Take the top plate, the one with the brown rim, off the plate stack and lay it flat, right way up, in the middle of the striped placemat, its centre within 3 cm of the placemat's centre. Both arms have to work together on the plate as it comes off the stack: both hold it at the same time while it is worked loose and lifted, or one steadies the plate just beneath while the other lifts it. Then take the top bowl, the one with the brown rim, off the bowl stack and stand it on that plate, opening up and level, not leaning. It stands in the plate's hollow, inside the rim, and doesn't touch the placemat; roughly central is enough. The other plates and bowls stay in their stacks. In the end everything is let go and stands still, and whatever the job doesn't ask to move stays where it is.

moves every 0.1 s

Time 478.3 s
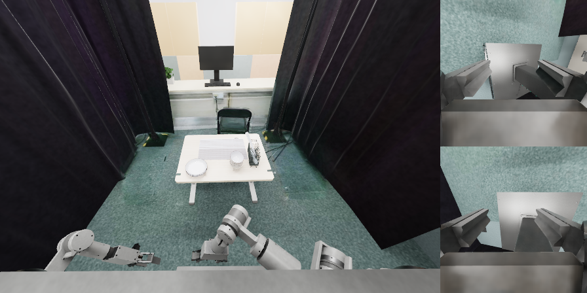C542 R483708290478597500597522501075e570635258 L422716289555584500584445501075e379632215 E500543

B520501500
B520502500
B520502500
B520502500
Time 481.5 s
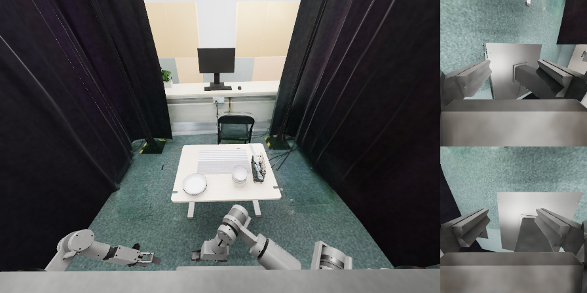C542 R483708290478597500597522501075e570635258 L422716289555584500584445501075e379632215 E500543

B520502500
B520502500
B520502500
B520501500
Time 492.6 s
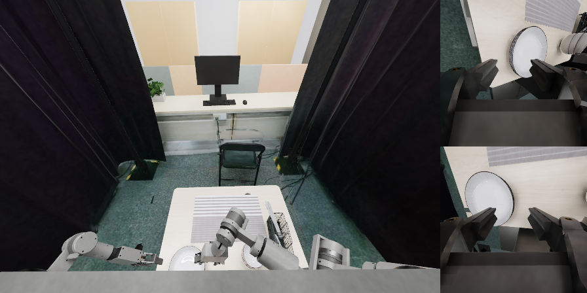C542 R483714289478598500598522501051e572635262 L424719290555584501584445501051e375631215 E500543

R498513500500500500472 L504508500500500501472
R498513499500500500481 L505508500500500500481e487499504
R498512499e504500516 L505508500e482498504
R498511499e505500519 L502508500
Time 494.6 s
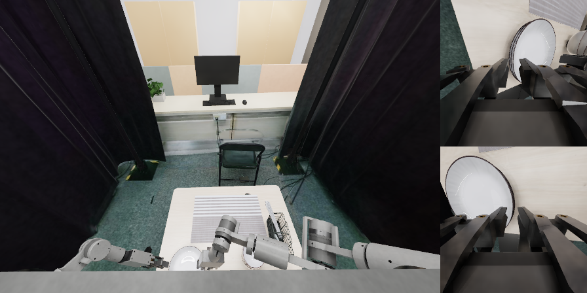C542 R480729287478598499598522501018e573634275 L430730289555584500584445500018e364631220 E500543

R499503501 L501503500
R500504500 L501503500
R499504500 L501503500
R499503500 L502502500
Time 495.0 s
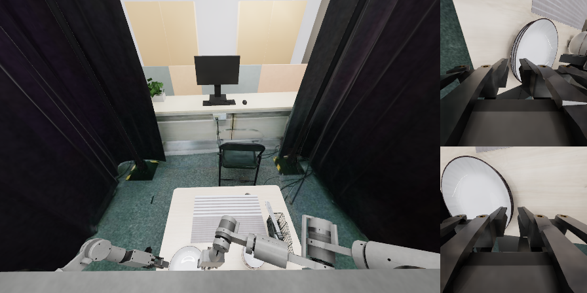C542 R480731288479598500598521501018e573634276 L430731289554584500584446501018e364631221 E500543

Le495499502
Re500499506 Le494499502
Re501499506
hold
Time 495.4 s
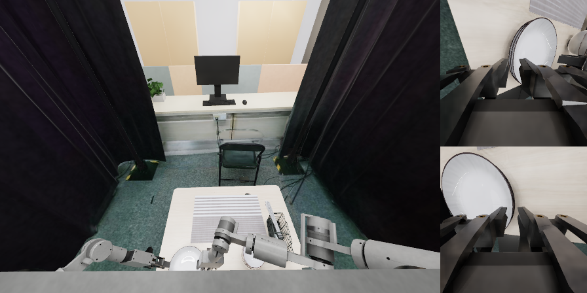C542 R480731287478598499598522501018e572634277 L432731289555584500584445500018e364631221 E500543

hold
hold
hold
R500502501 L501503500
R499504502 L502505499
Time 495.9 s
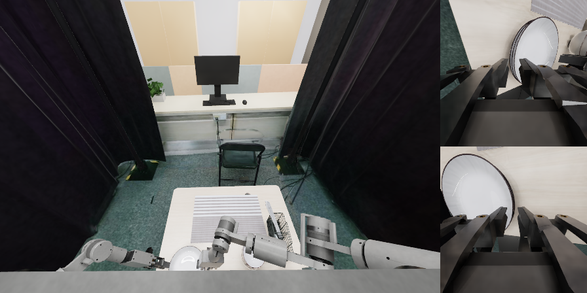C542 R480731288478598500598522501018e572634277 L431732289554584500584446501018e364631222 E500543

R499505502 L502505499
R499504502 L502504500
R499503502 L502503500
R499503501 L502503500
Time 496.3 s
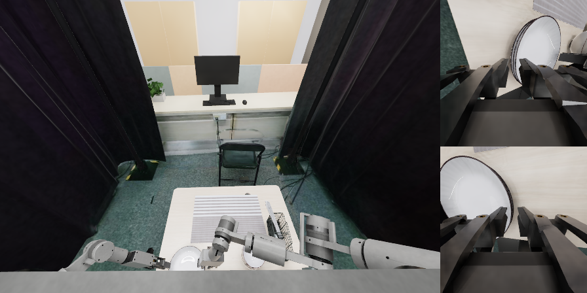C542 R480733289479598500598521501018e572633277 L432734289554584500584446501018e364631222 E500543

R499503501 L502503500e495500503
R499503502 L502503500e494499504
Re499498506 L500502500
R499502500 L501502500
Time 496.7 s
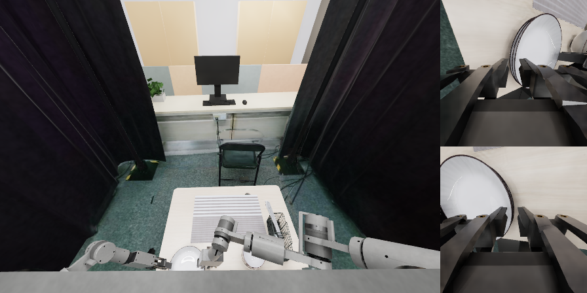C542 R479734289478598499598522501018e571633278 L433735289555584500584445501018e363631223 E500543

R499503501 L502503500
R499503500 L502503500
R499503500 L502503500
R499503500 L502503500
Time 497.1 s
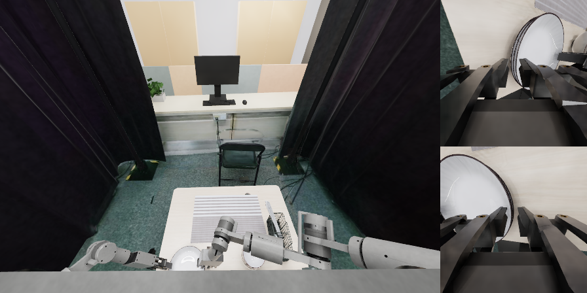C542 R479736290479598500598521500018e571633278 L433736289554584500584446501018e364632223 E500543

R499503500 L502503500
R499503500 L502503500
hold
Le495499502
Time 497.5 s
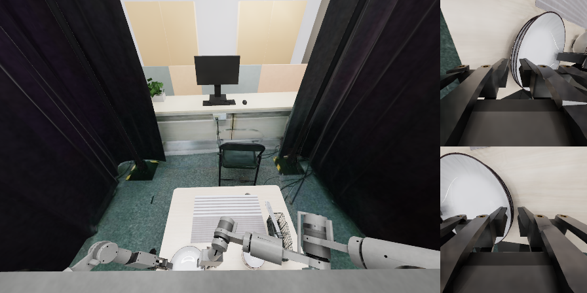C542 R479737290479598500598521500018e570632278 L434737289555584500584445501018e364632224 E500543

Le495499502
hold
hold
hold
hold
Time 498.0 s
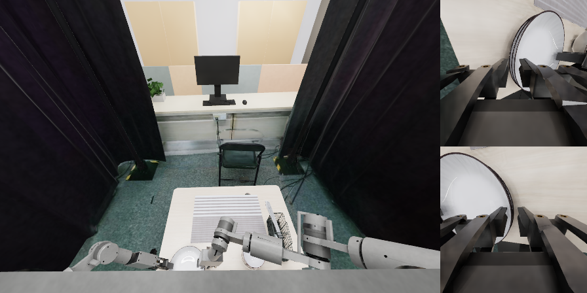C542 R479737290479598500598522501018e570632278 L434737289555584500584445501018e364632224 E500543

R500500500500500500481 L500500500500500500482
R500500500500500500481 L499500500500500500482
R499500500500500500492 L500500500500500500492
R501500500500501500495
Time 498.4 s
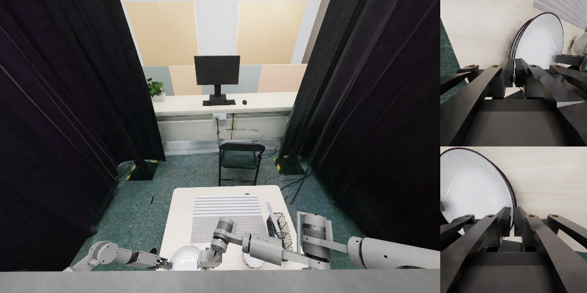C542 R478736289478597500597522502005e570632278 L435737290555584500584445501003e363632224 E500543

R501500500500501500495
R501501500500501500495
hold
hold
